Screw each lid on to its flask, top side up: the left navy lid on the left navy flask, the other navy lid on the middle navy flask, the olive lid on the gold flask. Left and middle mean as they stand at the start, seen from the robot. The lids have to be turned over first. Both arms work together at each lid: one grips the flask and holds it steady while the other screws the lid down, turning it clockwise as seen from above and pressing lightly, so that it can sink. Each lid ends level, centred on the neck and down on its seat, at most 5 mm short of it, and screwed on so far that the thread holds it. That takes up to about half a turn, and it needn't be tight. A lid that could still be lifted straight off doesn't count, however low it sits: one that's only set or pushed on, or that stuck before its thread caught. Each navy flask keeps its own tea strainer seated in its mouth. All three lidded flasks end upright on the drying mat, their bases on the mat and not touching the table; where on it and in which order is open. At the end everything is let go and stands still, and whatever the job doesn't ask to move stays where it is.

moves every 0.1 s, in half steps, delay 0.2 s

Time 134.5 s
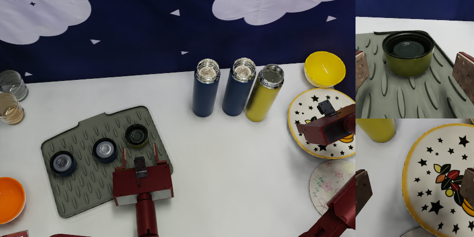C565 R585715345479587545590499544075e566689261 L475732333485531594599499516074e418703244

R438514520530476519500e506524457
R445508513530482521500e506522455
R457504510528488522500e506520455
R467500507526492522500e504518457
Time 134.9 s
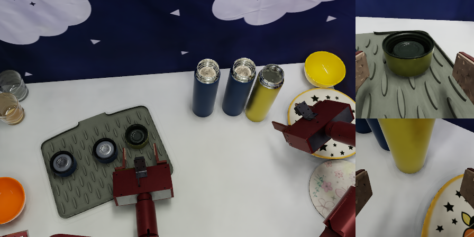C565 R569718351454567558577498563075e568694251 L475732333485531594599499516074e418703244

R474496504526498522500e502516458
R484496501522502520500e502514458
R494496499520504518500e505512463
R502496498518506516500e503510466
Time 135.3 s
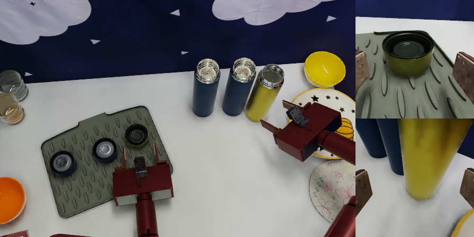C565 R563718352444549567576497565074e569697243 L475732333485531594599499516074e418703244

R508498497513508515500e503508470
R512500497511508513500e504506474
R514500497509508511500e502504478
R512502497507508509500e500504482
